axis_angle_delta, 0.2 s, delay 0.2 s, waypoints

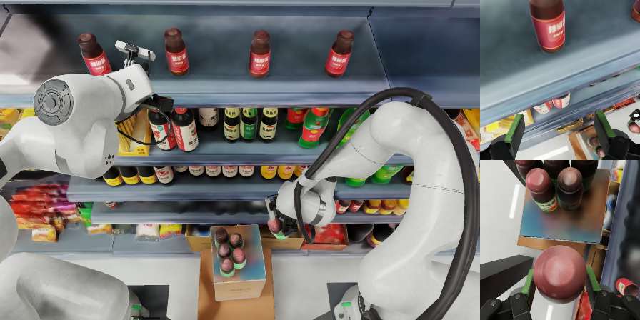R 327 -147 -196, -16 36 -92, 97 22 -8, 58. L 451 223 394, 68 -21 -70, -33 -94 -3, 80. Camera -119 24 1025, 52 -2 -85, -1 -100 2

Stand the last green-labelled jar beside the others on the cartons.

right position: -1.4 4.4 -4.9; rotation: 0.86 0.13 0.50 12.9; gripper: 4.0
left position: 5.1 -1.1 1.6; rotation: -0.50 -0.37 0.78 3.0; gripper: 8.1
